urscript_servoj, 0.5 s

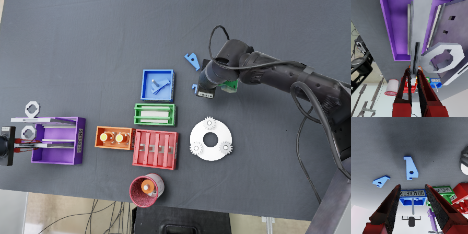R joints 23 143 -85 -9 -62 157, 483 -168 63, 6 33 -94, -98 18 0, 46. L joints -28 99 -46 4 68 -142, 287 342 149, 3 -27 -96, 100 -1 3, 12. Camera 297 -210 676, 13 19 -97, 1 -98 -19
servoj([0.4098, 2.4941, -1.4859, -0.1580, -1.0786, 2.7411]) # right
rq_move(115) # right
servoj([-0.4968, 1.7293, -0.8031, 0.0688, 1.1924, -2.4815]) # left
rq_move(219) # left

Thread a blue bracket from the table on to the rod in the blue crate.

servoj([0.4005, 2.4870, -1.4866, -0.1624, -1.0724, 2.7350]) # right
rq_move(110) # right
servoj([-0.4985, 1.7380, -0.8222, 0.0481, 1.1909, -2.4679]) # left
rq_move(181) # left
